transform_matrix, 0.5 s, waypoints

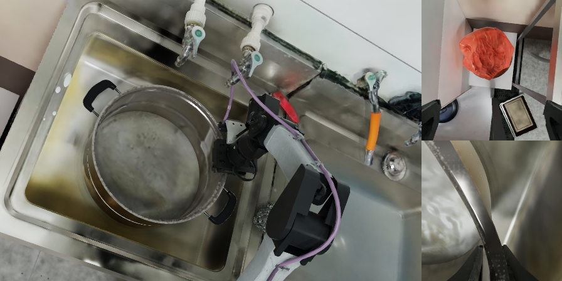R 395 -334 135, -4 -4 -100, 16 -99 3, 15. L 273 355 461, 46 0 -89, 2 -100 1, 90. Camera -71 186 1207, 41 -38 -83, 16 -87 47
right matrix: 0.986 0.161 -0.042 0.395 0.159 -0.986 -0.042 -0.334 -0.048 0.034 -0.998 0.135; gripper: 0.015
left matrix: 0.888 0.019 0.459 0.273 0.019 -1.000 0.003 0.355 0.459 0.006 -0.888 0.461; gripper: 0.090

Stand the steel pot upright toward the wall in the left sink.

right matrix: 0.996 0.092 -0.004 0.425 0.092 -0.996 0.001 -0.334 -0.004 -0.001 -1.000 0.129; gripper: 0.000
left matrix: 0.888 0.018 0.459 0.273 0.019 -1.000 0.003 0.355 0.459 0.006 -0.888 0.461
